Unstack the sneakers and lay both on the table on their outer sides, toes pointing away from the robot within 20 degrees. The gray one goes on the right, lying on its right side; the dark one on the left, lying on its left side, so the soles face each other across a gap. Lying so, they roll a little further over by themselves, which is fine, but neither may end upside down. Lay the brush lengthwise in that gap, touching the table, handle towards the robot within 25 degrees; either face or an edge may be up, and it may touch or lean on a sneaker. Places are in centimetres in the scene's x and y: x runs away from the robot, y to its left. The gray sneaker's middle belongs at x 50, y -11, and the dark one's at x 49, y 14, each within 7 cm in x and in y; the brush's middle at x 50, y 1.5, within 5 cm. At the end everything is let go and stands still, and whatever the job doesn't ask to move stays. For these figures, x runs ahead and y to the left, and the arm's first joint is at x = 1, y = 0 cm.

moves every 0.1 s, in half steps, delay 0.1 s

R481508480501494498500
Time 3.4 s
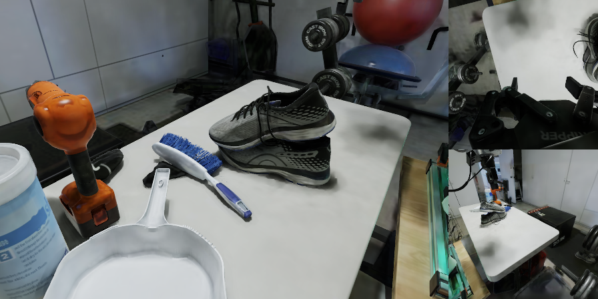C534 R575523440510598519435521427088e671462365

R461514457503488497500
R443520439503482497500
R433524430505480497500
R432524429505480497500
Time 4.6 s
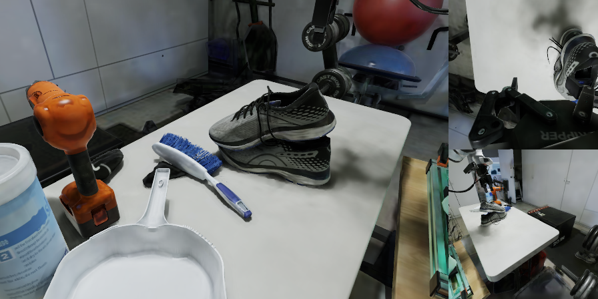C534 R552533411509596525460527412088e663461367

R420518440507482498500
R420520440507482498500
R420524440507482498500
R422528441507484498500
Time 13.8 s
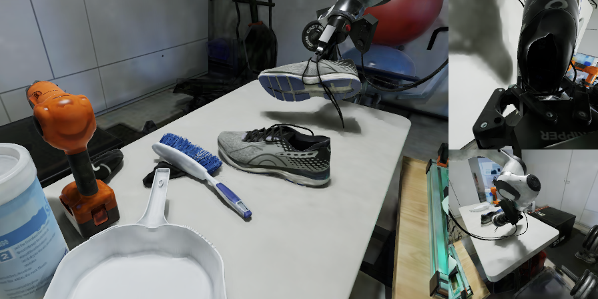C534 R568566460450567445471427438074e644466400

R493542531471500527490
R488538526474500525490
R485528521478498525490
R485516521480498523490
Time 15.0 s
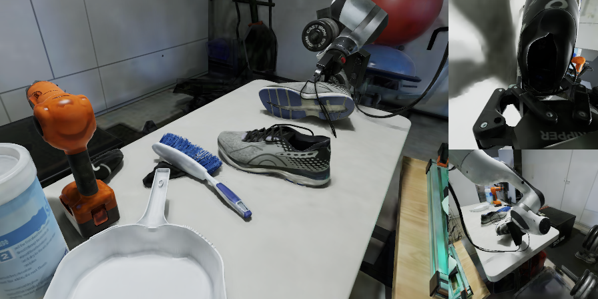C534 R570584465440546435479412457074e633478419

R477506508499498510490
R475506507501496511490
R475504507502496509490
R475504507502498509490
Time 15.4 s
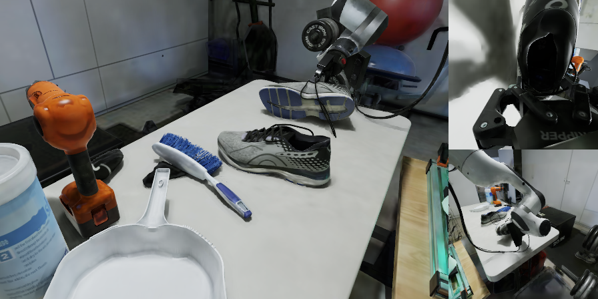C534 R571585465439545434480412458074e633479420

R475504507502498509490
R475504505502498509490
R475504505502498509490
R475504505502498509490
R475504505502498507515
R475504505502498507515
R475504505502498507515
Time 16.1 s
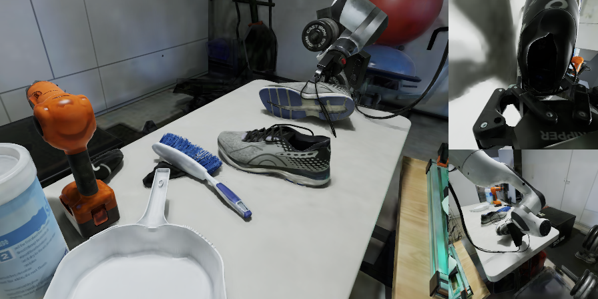C534 R571585465439545434480412458076e633479420

R475502507502498509510
R481496509502498507500
R491490510
R498486506
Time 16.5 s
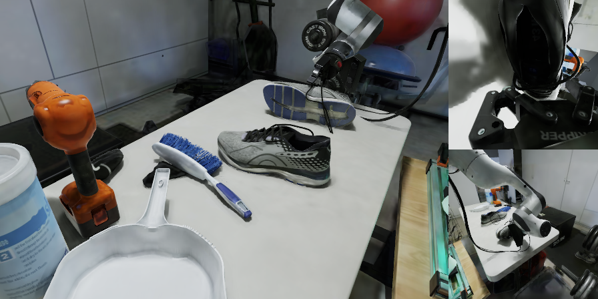C534 R567587466439544434482411457089e631481421

R501486502
R502488499
R504490495
R505492491
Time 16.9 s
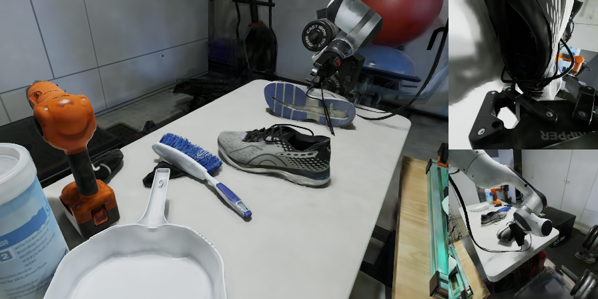C534 R567586467439545435483412456089e631481421

R503492490
R519482508
R532472524
R545460539501500498500
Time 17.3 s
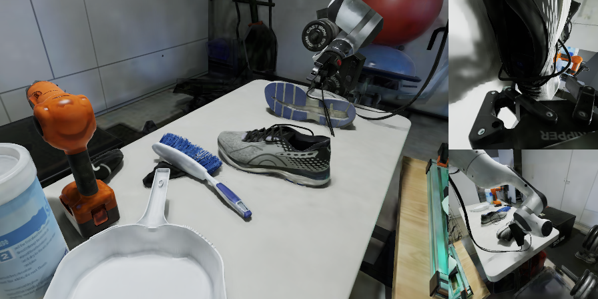C534 R568585467438543434484411457089e632481422

R553452547506498495500
R543426532517496486500
R527402514528492477500
R503388482535492469500
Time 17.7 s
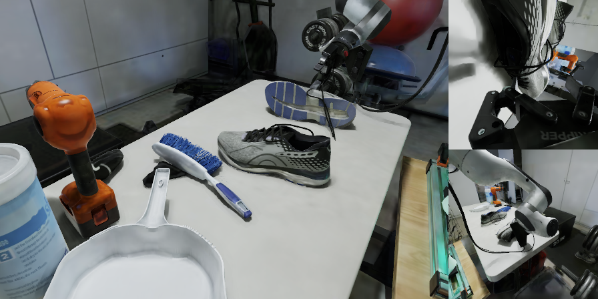C534 R573577473438545435485412454089e635479420

R487388461540494466500
R475422438539496468500
R473458417533500472500
R478490414525502478500
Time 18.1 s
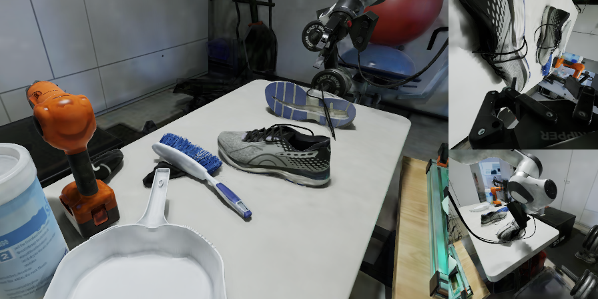C534 R570560469448562441479424439089e641469407

R479514412522504482500
R480522413520504483500
R479524412520504483500
R487518433517504486500
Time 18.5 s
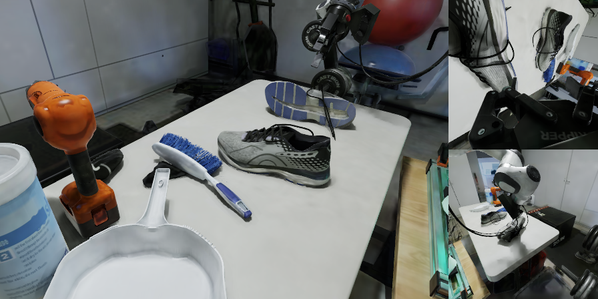C534 R565559456454570446475431432089e647464395

R485516433518504489500
R483514432519504487500
R478516422521504487500
R484514437518504489500
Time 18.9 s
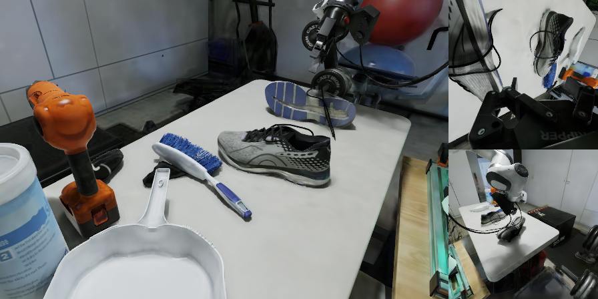C534 R560560444458575449473436428089e652462388

R482512434518504489500
R482512434518504489500
R478514427521504487500
R482512442518504489500
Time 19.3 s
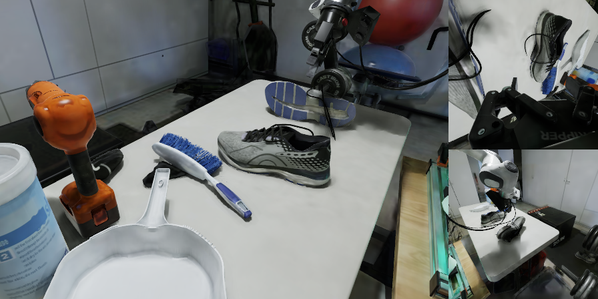C534 R556561433461580453471442424089e656461382

R481512440518504489500
R479512437520504489500
R475514430522504490500
R479512444519504491500
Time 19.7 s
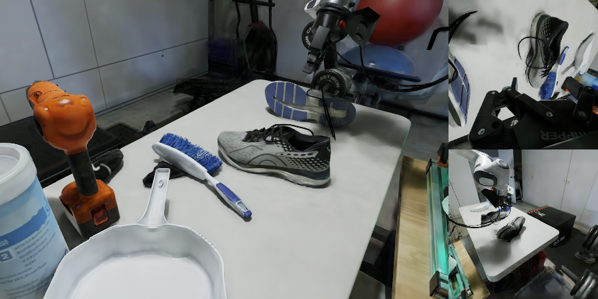C534 R552562422466584458470448420089e659461378

R478516443519504491500
R476520442519504491500
R472524439519504491500
R477522451516502494500
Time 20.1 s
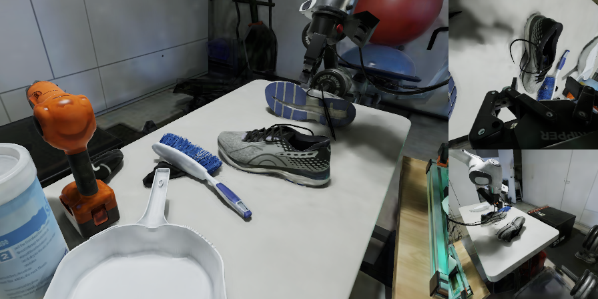C534 R547564412470588463468454417089e660461375

R481524461514502494500
R483526474514504496500
R483528480514504496500
R482528482513504498500
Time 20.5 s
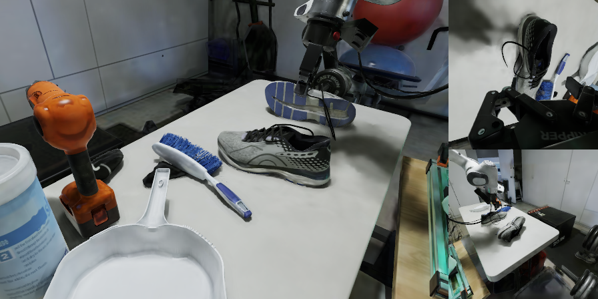C534 R544566404473590467468459415089e659461373

R483528487511504497500
R484526491509504497500
R485524495509504497500
R484522497509504498500
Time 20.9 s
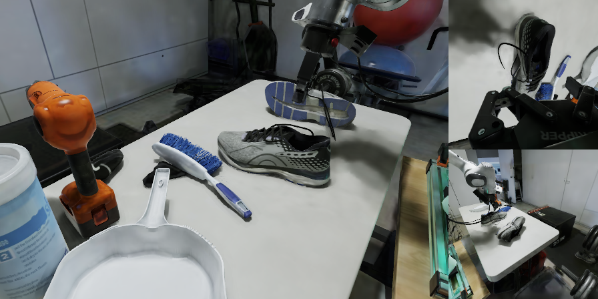C534 R543569400474592469468462414089e659461373

R482522497509504498500
R483520495509504498500
R486518498509504498500
R489514503508504500500
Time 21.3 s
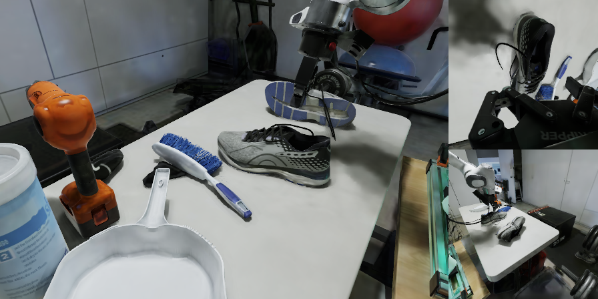C534 R542570398475592470467463413089e657461373

R489512507508504500500
R491510508506504500500
R493510508506504500500
R493510508506504500500
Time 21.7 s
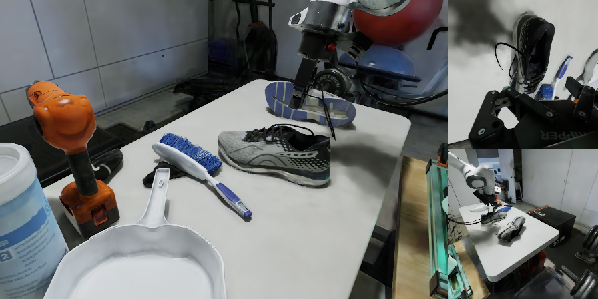C534 R541571398475592471467464413089e657461373

R494510507504504499500
R496506505
R499502504
hold
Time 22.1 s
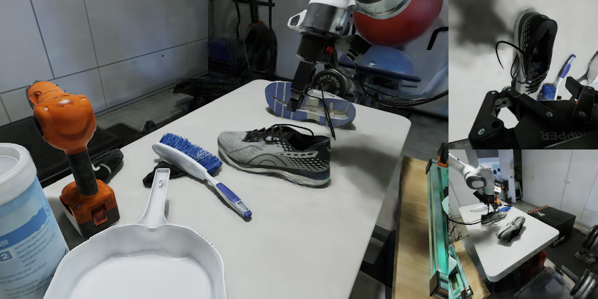C534 R541572398475593473466466413089e656461373

hold
hold
hold
hold
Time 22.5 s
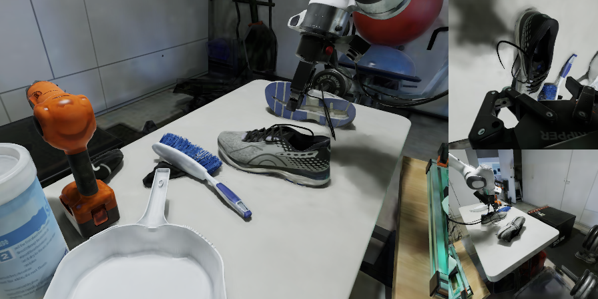C534 R541572399475593474465466413089e656461374

hold
R492526491
R486554485
R484558485
R483568480
R479564479
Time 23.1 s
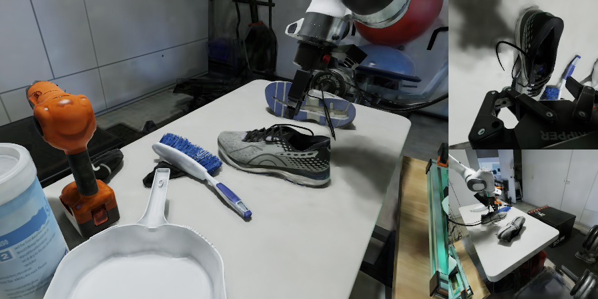C534 R540578398476594475465467412089e653461375

R479558479
R482542482
R486536485
R487530488498496506500
